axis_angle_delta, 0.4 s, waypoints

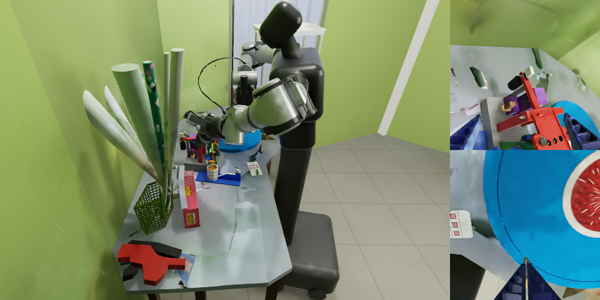R 203 -143 156, 0 0 -100, 38 -92 0, 4. L 379 173 298, 72 -53 -44, -21 -78 59, 82. Camera 58 1124 886, 17 -81 -57, -98 -20 0

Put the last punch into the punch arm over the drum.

right position: -1.1 6.4 1.4; rotation: 0.60 0.35 -0.72 24.8; gripper: 0.0
left position: 0.0 0.0 0.0; rotation: 0.85 -0.45 0.27 0.1; gripper: 8.2
